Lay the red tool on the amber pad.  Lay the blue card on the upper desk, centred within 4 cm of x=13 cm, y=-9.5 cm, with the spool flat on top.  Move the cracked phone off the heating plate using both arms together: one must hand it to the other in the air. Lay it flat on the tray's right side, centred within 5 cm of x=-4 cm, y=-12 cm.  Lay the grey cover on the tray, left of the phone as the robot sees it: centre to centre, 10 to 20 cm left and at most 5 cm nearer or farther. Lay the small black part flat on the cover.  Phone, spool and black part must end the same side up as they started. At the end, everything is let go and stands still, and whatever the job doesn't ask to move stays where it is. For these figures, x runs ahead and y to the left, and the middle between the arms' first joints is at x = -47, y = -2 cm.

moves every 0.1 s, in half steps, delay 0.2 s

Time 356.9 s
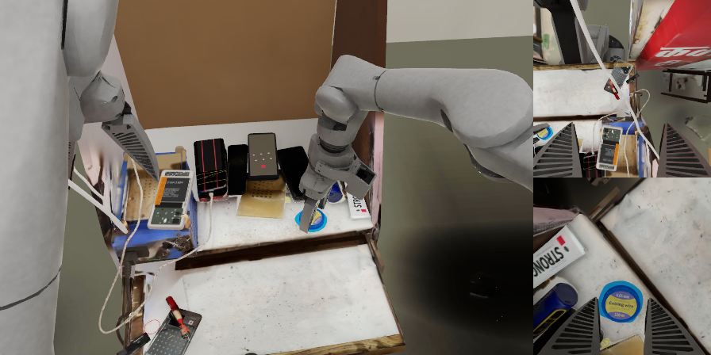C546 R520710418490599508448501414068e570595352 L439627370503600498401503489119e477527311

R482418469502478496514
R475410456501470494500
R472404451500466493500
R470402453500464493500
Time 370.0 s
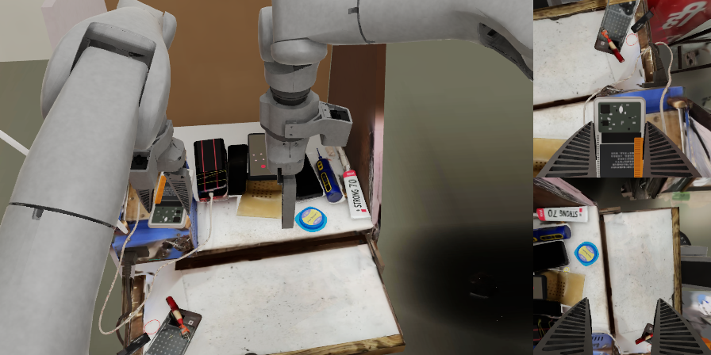C546 R504666391497600501506501400094e568558346 L445683404500600499400500503069e472568340

L511482505
L508490504
L505494504
L504496502
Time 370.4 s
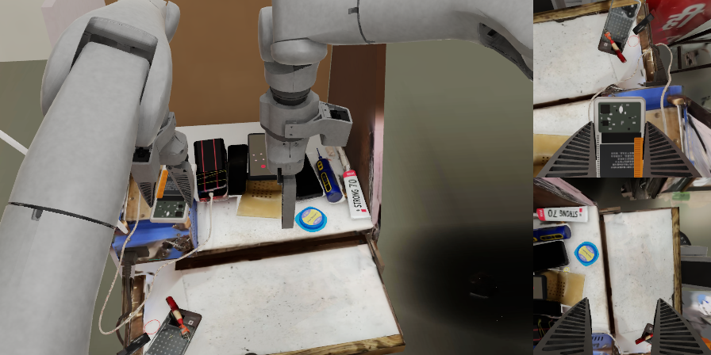C546 R504666391497600501506501400094e568558346 L447680405500600499400500503069e472567339

L503496500
L503496500
L504496502
L504498502
hold
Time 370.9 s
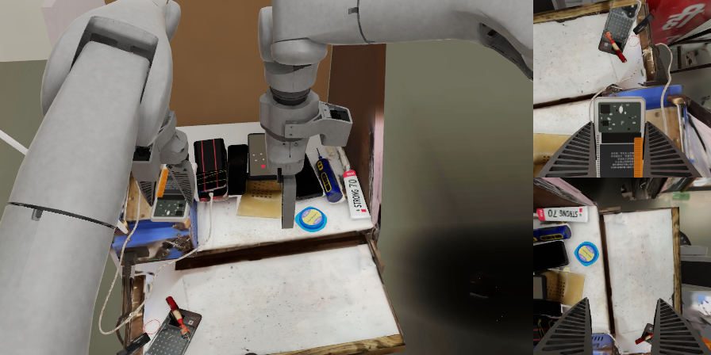C546 R504666391497600501506501400094e568558346 L447679405500600499400500503069e472567339

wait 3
L503500498502506499500
L505498496502512499500
L508496497504524499500
L514494495504532499500
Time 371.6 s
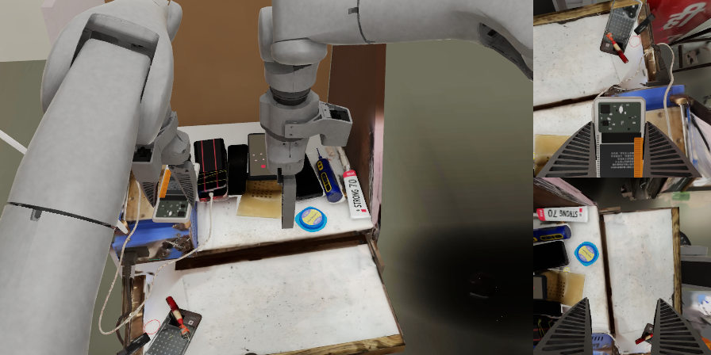C546 R504666391497600501506501400094e568558346 L448679404501600499400501507069e473564338

L518492491505536496500
L518492491506538495500
L518492491506538495500e522466476
L518492491505538496500e519472479
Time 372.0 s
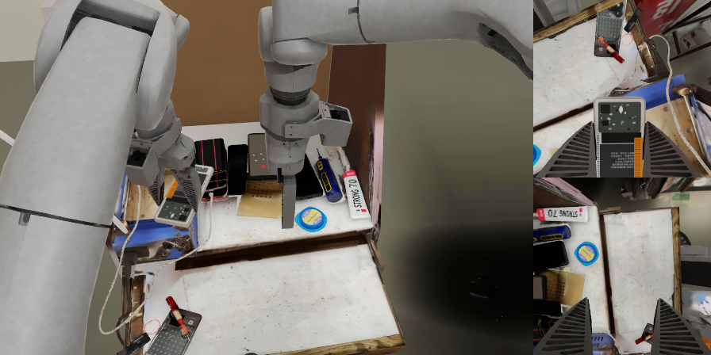C546 R504666391497600501506501400094e568558346 L452679401503600501405502531069e476557334

L520494490505540496500
L522492489505540496500
L519492489505540496500
L519494489505540494500
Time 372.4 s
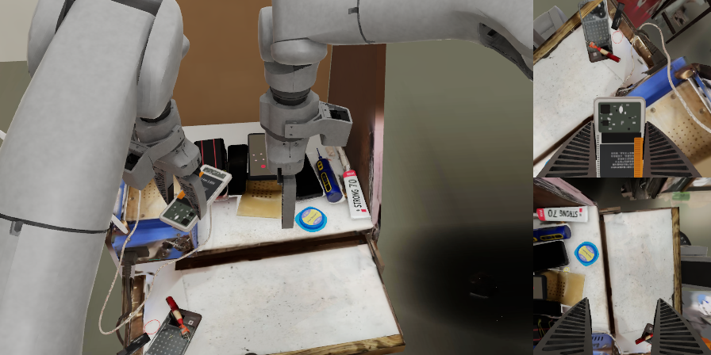C546 R504666391497600501506501400094e568558346 L456678399506600503417503556069e478550330

L518496487505538494500
L517496485504538495500
L511496492502524496500
L510496490502522496500
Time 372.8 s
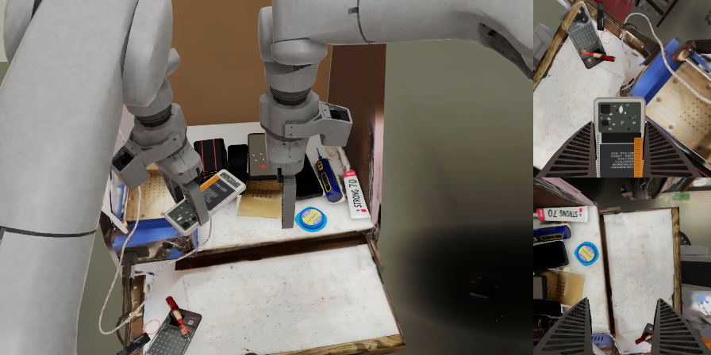C546 R504666391497600501506501400094e568558346 L459677396510599504433504575069e478546328

L509498486503528498500
L512498489504524495500
L510498493504522495500
L507500492503522498500
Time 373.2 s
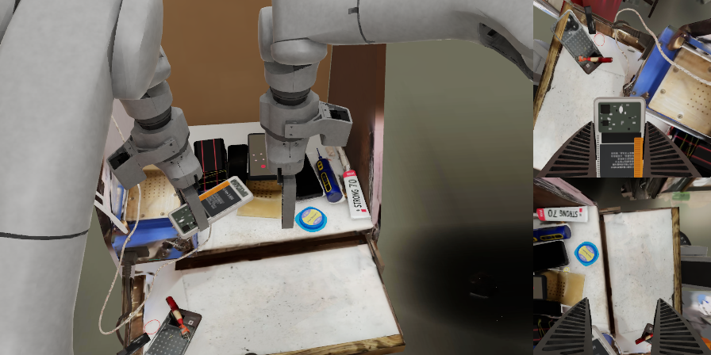C546 R504666391497600501506501400094e568558346 L461676394513599503449504586069e477543326

L506500491503522498500
L505498494503516498500
L504498495503514498500e504500499
L504498495502516499500e504502499
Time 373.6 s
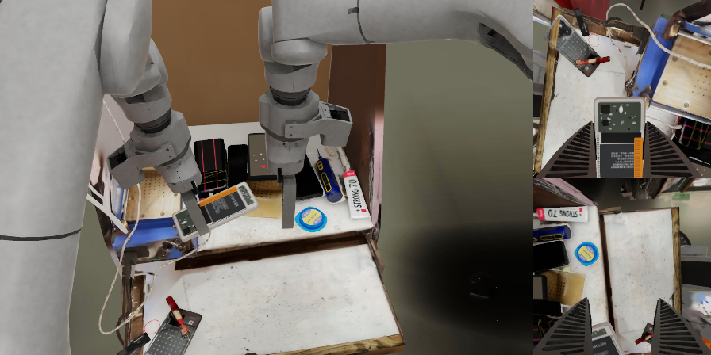C546 R504666391497600501506501400094e568558346 L463676392515599503462503592069e476541325

L506500491502518499500
L506500491500516497500
L505500494500514497500
L504500495502510499500
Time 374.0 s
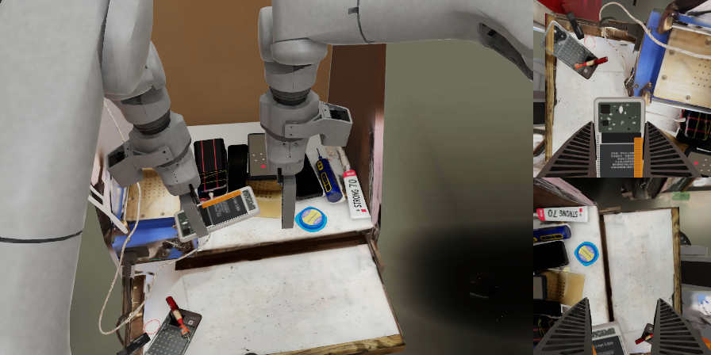C546 R504666391497600501506501400094e568558346 L463676391516599503471502596069e476541325

L504502495502508499500
L502500496502510499500
L502500496502510499500
L502500496502510499500
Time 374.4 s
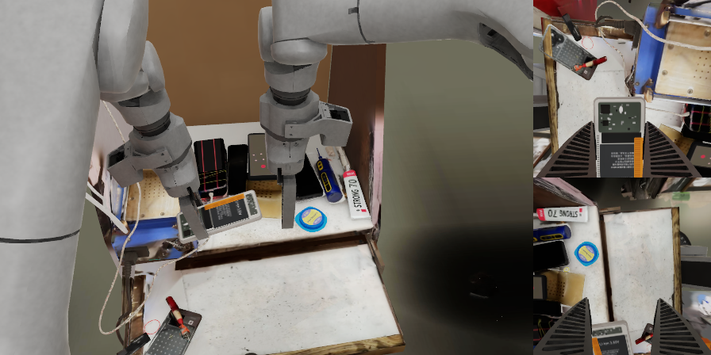C546 R504666391497600501506501400094e568558346 L464676390517599502479502598069e475541325

L502500496502510499500
L503500498500510497500
L505500496500508497500
L504500495502508499500e506504501
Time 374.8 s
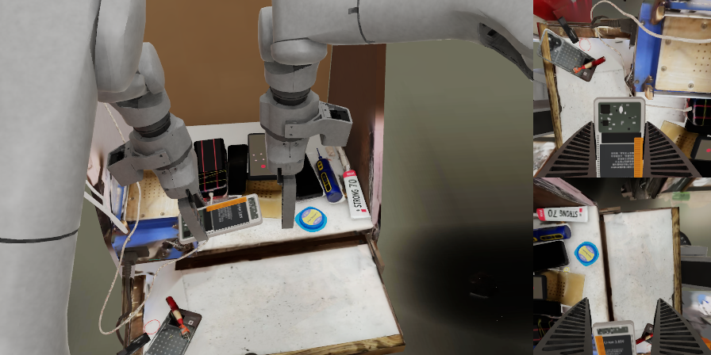C546 R504666391497600501506501400094e568558346 L464676389517599502484501599069e475541325

L502502493502510499500e507504500
L504500495502510499500
L504500495502510499500
L502500496500506500500
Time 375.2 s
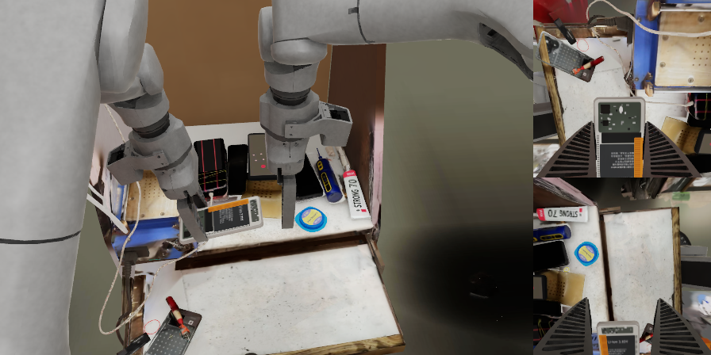C546 R504666391497600501506501400094e568558346 L465676388518598501491500600069e475541325

hold
hold
hold
hold
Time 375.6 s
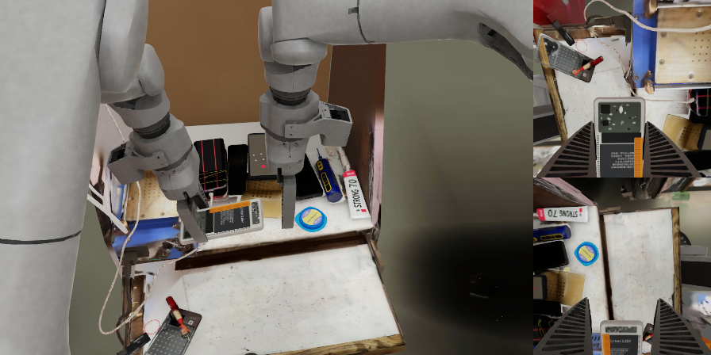C546 R504666391497600501506501400094e567558346 L465676388518598501493500600069e475541325

R493502500
R484506499
R466516495
R456522495499498498500
R468518494
R475516493
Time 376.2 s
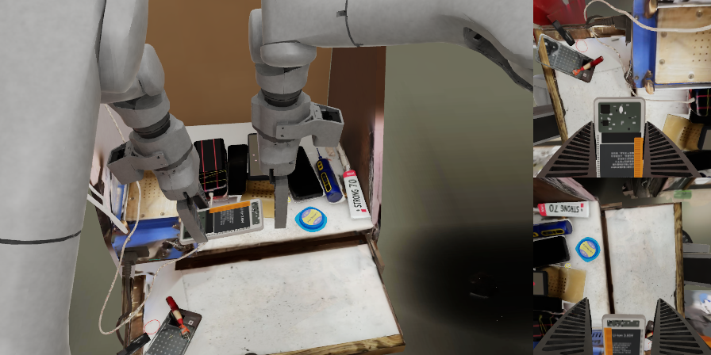C546 R500667391497600502506502400094e564559346 L465676388518598501493500600069e475541325

R475514496
R475514496
R481512494e472502496
R485510496e476500495
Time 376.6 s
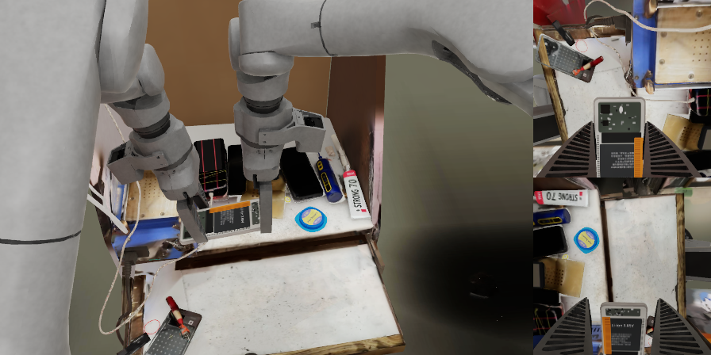C546 R493669391497600502507502400094e558562347 L465676388518598501493500600069e475541325

R483504500
R484504499
R488506497
R489508495
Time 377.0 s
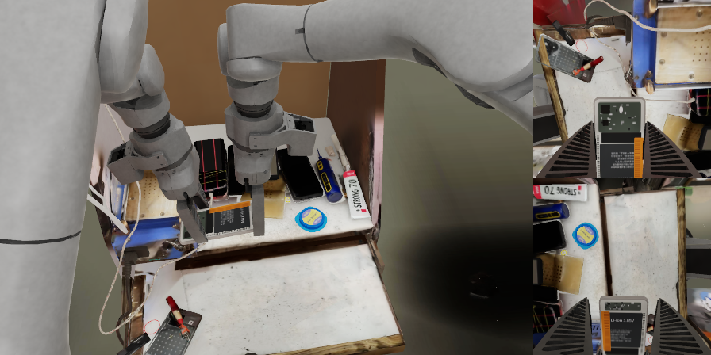C546 R491670391498600502507502400094e554563346 L465676388518598501493500600069e475541325

R490508493
R490506493
R492504493
R496504495
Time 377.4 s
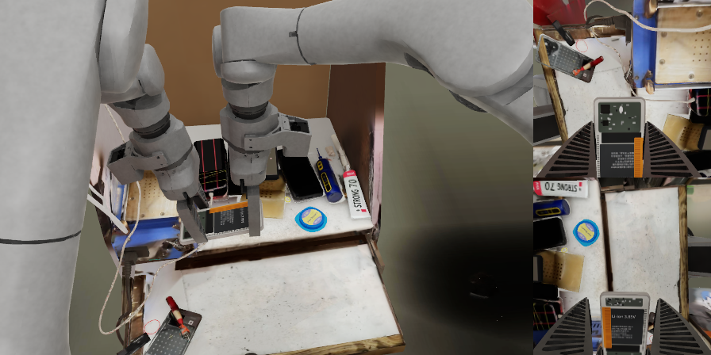C546 R489671391498600502507502400094e553564346 L465676388518598501493500600069e475541325

R498504494497500500494
R501504494499500498494
R500504497499498498488
R502504499500500500488
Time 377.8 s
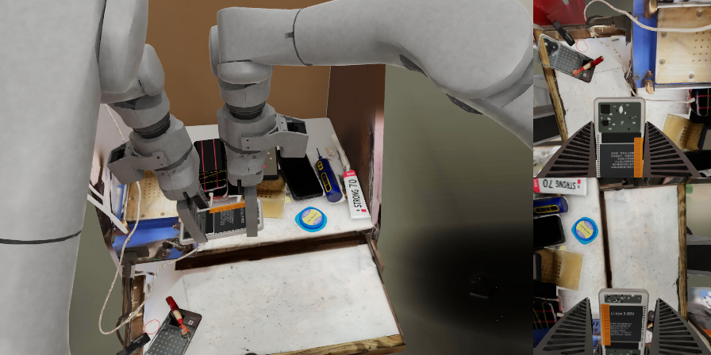C546 R488671390498600501507501400088e552564346 L465676388518598501493500600069e475541325

R503502500500500500488
R500502497500500500488
R498500497500500500488
R499500498500500500488
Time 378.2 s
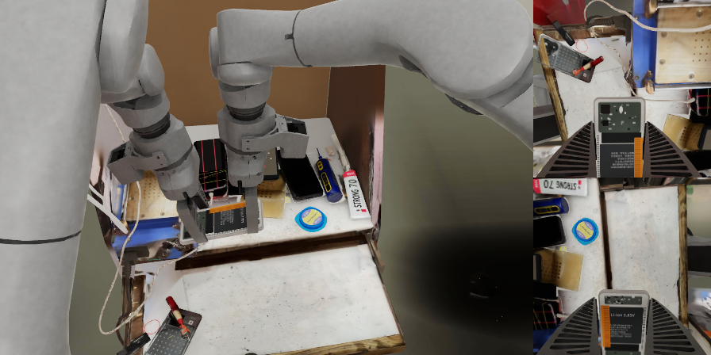C546 R489672390498600501508502400071e552564346 L465676388518598501493500600069e475541325

R499500498500500500494
R499500498500500500494
R499500498500500500494
R500500500500500500504
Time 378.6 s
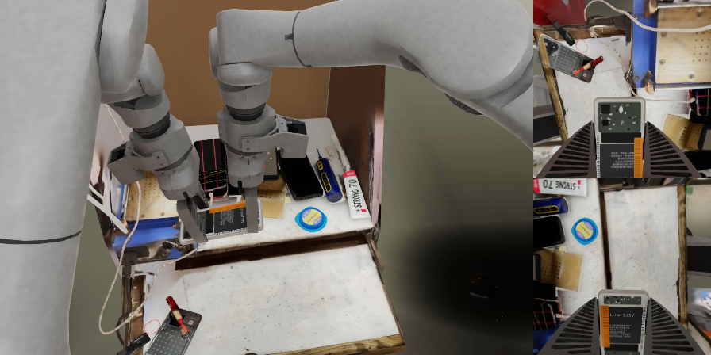C546 R489672390498600501508502400069e552564346 L465676388518598501493500600069e475541325

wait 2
L500500500500500500517
L500500500500500500517
L500500500500500500512
hold
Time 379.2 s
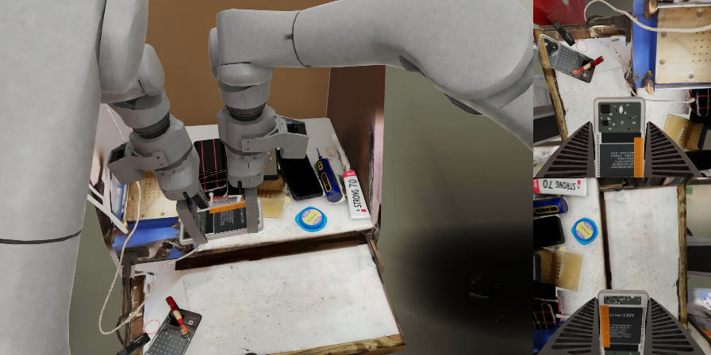C546 R488672390498600501508502400069e552564346 L465676388518598501493500600083e475541325

hold
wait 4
R504504499
R507508500
R514514502
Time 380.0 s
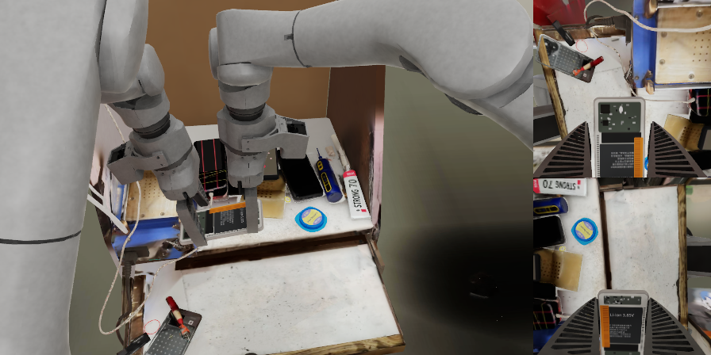C546 R489672390498600501508501400069e552564346 L465676388518598501493500600085e475541325

R520520503
R520518503
R517518500498504501500
R520520497500506503500
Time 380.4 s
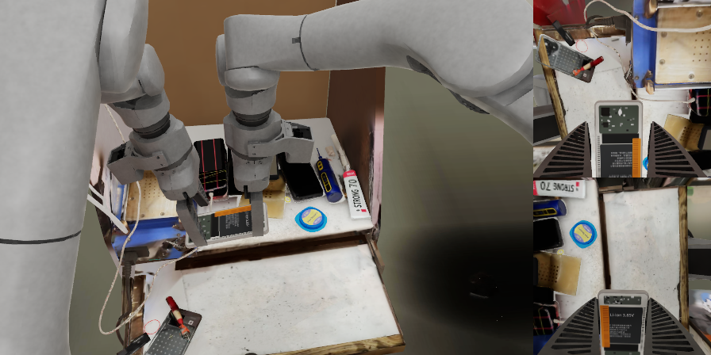C546 R492675390498600501508502400069e555565347 L465676388518598501493500600085e475541325

R522520496500508500500
R521518492500512500500 L500506500
R516520488501516502500 L499510498
R519520489501518502500 L499510498500500503500
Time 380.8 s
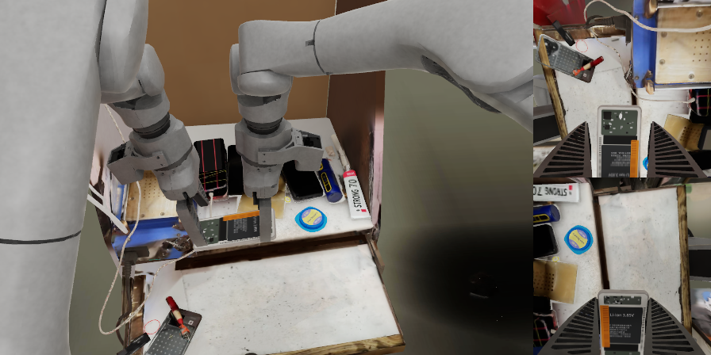C546 R495678389497600501503502400069e558566348 L465676388518598501493500600085e475541325

R521518487501518502500 L498516494499500506500
R519518486501520502500 L497524492500500507500
R519518486501520502500 L497526492500500507500
R522520486501520502500 L497526492499500508500
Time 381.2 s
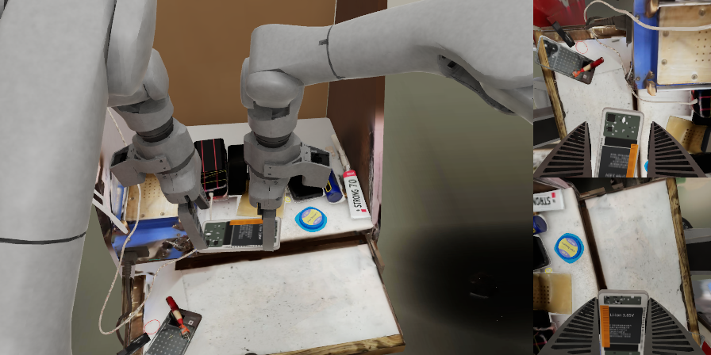C546 R498682386496600503489503401069e563568349 L465679387516599501494500600085e477542325

R522520486501520502500e523496501 L496530491499498508500
R521518487501518502500e519490499 L497528492500498507500
R515512494504518502500 L496528491499498506495
R515512494504518502500 L493528490498498507495
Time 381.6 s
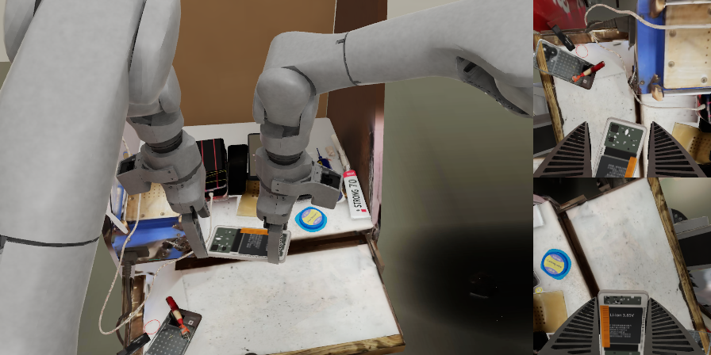C546 R501686382495600504477502403069e567569350 L465683386511599501494500600085e480544325

R517514493504518502500 L492526489499496508490
R516516491502518503500 L490522490500494507490
R516518491502520503500 L484520485499492506490e496498501
R516518491502520503500 L484518485499492506490e491496502
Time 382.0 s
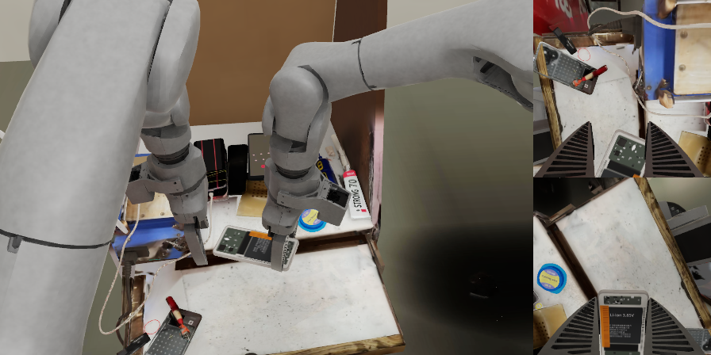C546 R504690379495600506463504407069e572569349 L464688384506600500492500600070e483546326

R516516491502518503500 L481516484499492506490
R516516491504520502500 L478516484498492504490
R514514492504518502500 L481516484498490504490
R514514492504518502500 L478516484501490504490
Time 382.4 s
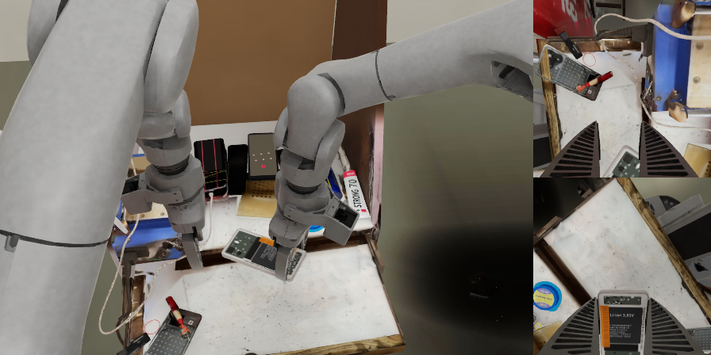C546 R508694376494599508451504413069e577569349 L461692381503600499488501599054e483546326

R515514494502520503500 L479518481499490506490
R515512494502520503500 L480516483498490504490
R515514494504520502500 L481516484498492504490e491500504
R516516491504520502500 L478516484499490506491
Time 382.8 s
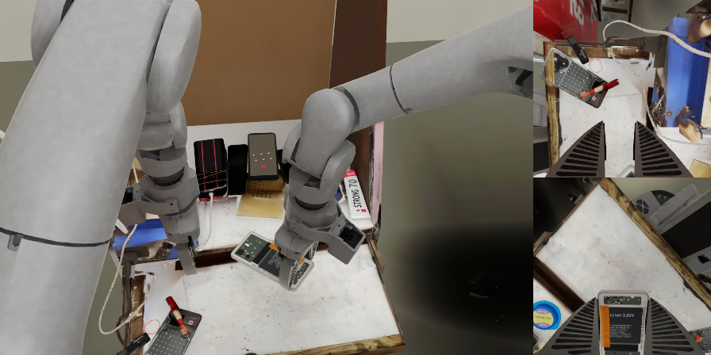C546 R510697374494599510441505419069e581569349 L458694378501600499482501598039e483547326

R514514492502518503500 L480516483499490506495
R516514491502518503500 L480516483498490504500
R517518490502520503500 L479516481498492504500
R515518487502520503500 L480516483499492506500
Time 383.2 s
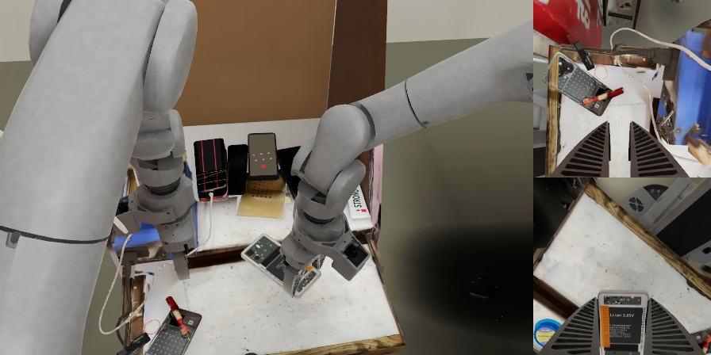C546 R513700371494599513431505428069e585570348 L454697375498600498476501597027e482547327

R515518487502520503500 L480516483499490506500
R515520487502520503500 L479518481499490506500e489500505
R516520488501520502500 L479516481498490504500e488500507
R515522489501520502500e523528498 L479516481498490504500
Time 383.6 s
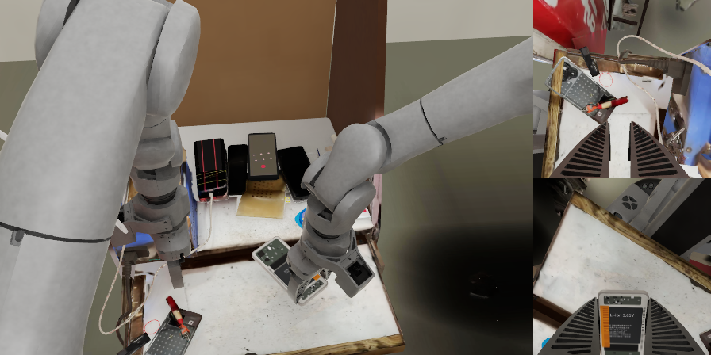C546 R516704368494599515421505439069e590573347 L450701372495600498470501596027e482549328

R515524489502520503500e525532497 L479516481499490506500
R511524487501520504500 L479516481499492506500
R515524489501520502500 L479516481498492504500
R515526489501520502500 L479516481498490504500
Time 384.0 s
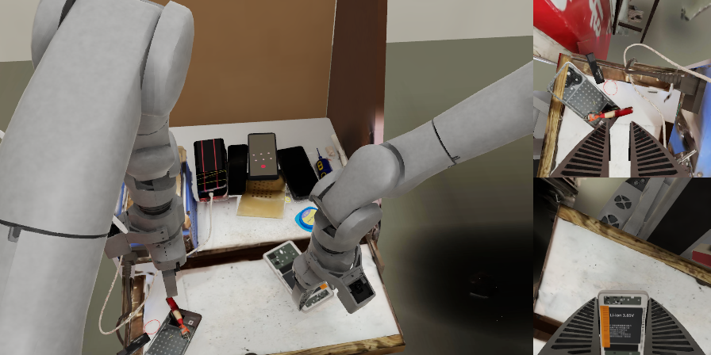C546 R519708366494598517413504450069e594577346 L447703369493600496465501594027e481550329

R512524489501520502500 L479516481499490506500
R512524489501520502500 L479516481499490506500
R515526489501520502500 L477514479498490507500e489504508
R516526488501520502500 L477514479498490507500e489504508
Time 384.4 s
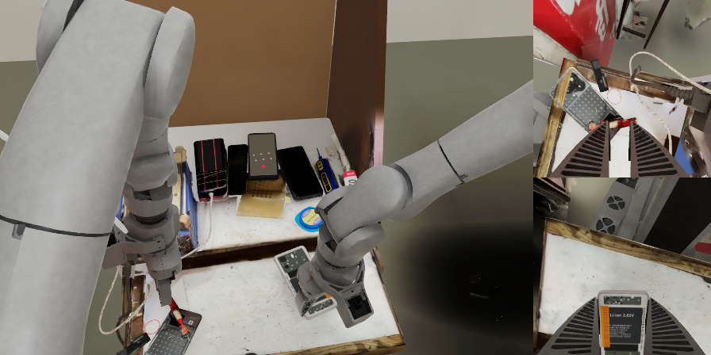C546 R521713364496598519407503463069e596581346 L444706366490599495459500591027e481551330

R515526489501518502500 L480512480496490505500
R512526489501518502500 L481512477495490506500
R511524492501516502500e514532495 L479510478495490506500
R508522494501510502500e511528495 L481510477496490508500
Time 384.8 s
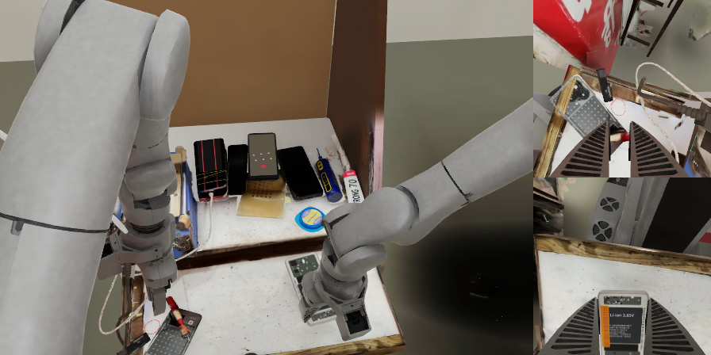C546 R523717362497598521403502475069e598586346 L440709362487599492454501589027e480553331

R503522498 L479510475496488508500
R503518500501504502500 L481510477496490508500
R502514503 L480508480496490508500
R499508506 L481508481496490508500
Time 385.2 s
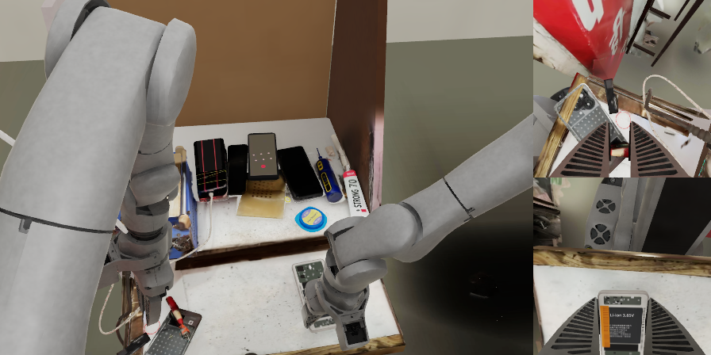C546 R524721361497598521402502479069e599590345 L437710358484598489448501586027e481555332

R499508506 L481508481495492506500
R501506504 L485506483496494505500e490504507
R501504504 L488504484498494504500e489502505
R499500506 L488504487498492504500
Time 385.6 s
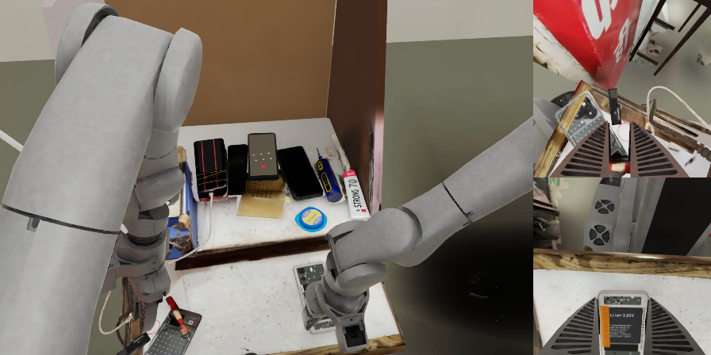C546 R524723361497598521402501481069e599591345 L434712354480597485443501582027e481557333

R499500506 L487506485496492505500
R499500506 L487506485496494505500
R499500506 L489504485498496504500
R501500504 L490502490498496504500
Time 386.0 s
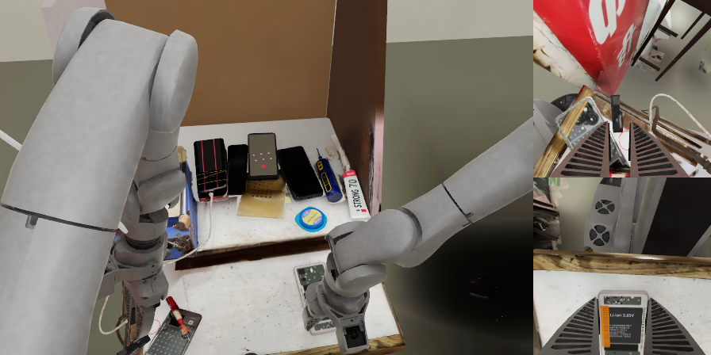C546 R524723361497598521402501480069e599592345 L432713352478596483440501580027e480558333

L490502490498496504500
L490504490498496504500
L492504489497496502500
L491502492497496502500
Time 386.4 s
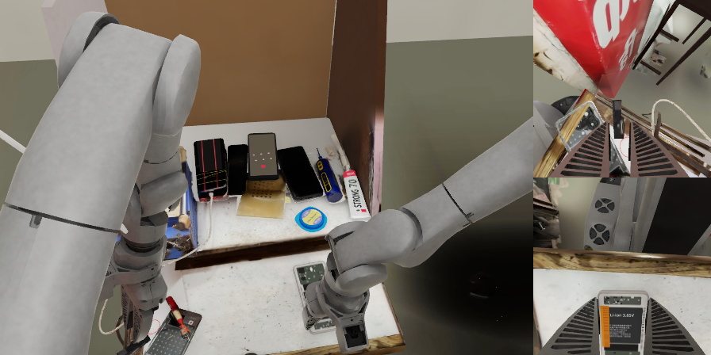C546 R524723361497598521402501480069e599592345 L431714351477595481438501579027e480559334

L493502490
L494502492500496503500
L494502492
L491500492498496504500
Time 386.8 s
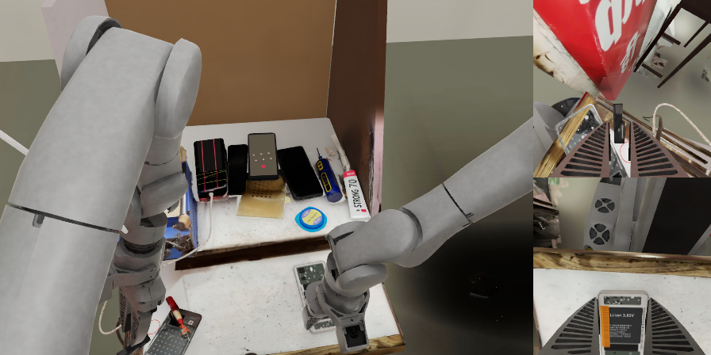C546 R524723361497598521402501480069e599592345 L430714350476595480437501578027e481560334

L493500490
L494502492
L494502492
L494502492498496501500
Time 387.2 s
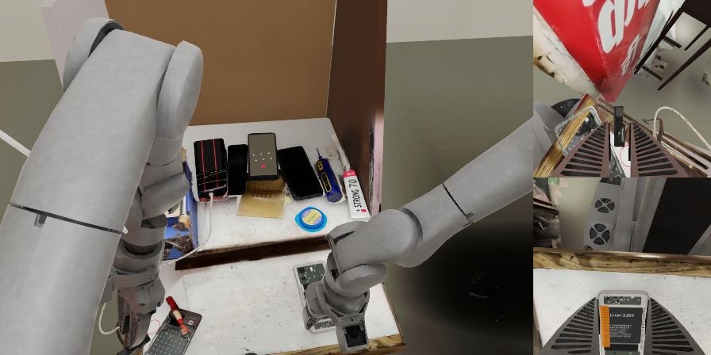C546 R524723361497598521402501480069e599592345 L429714349475595479436500577027e481561334

L495502494
L495502494500496503500
L494500492
L492500493498498504500
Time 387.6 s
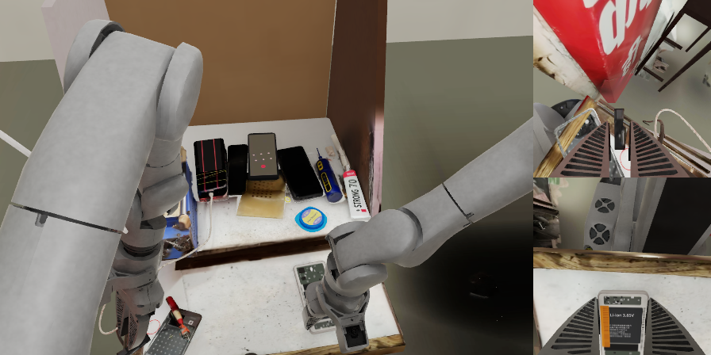C546 R524723361497598521402501480069e599592345 L429715348475594478435501576027e481562335

L495500494
L496502495e491500504
L499500496e488496504
L496500498
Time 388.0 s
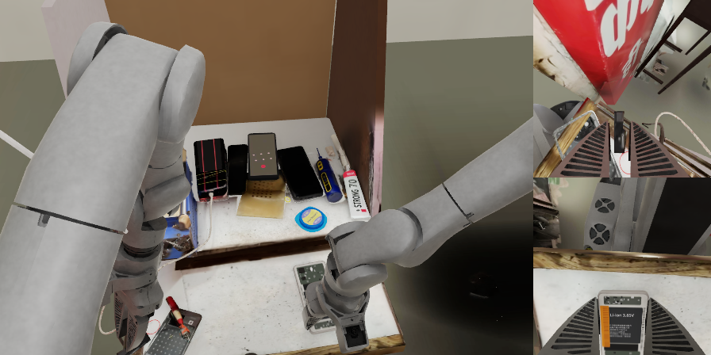C546 R524723361497598521402501480069e599592345 L428715347474594477434500575027e481562335

L496498498
L496498498
L496498498
hold
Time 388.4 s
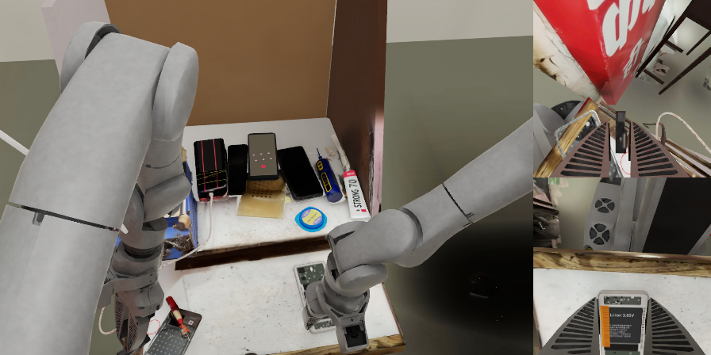C546 R524723361497598521402501480069e599592345 L428715347474594477434500575027e480562335

hold
hold
hold
R500500500500500500516 L500504500
R500500500500500500516 L500510500
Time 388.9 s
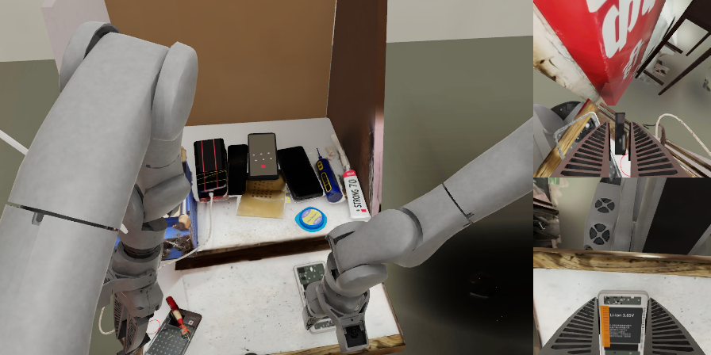C546 R524723361497598521402501480069e599592345 L428715347474594477434500575027e479562335

R500500500500500500511 L499520498
L499526498
R500496500 L500528500
R500492500 L503528500500498497500
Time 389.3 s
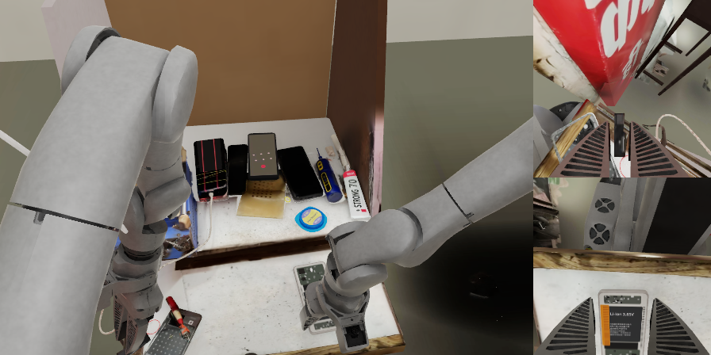C546 R524723361497598521402501480083e599592345 L427717347473594477434500575027e479563336

R499484498 L503524500
R499478498 L503520500
R500474497 L504516502
R502474496499496498500 L504512502
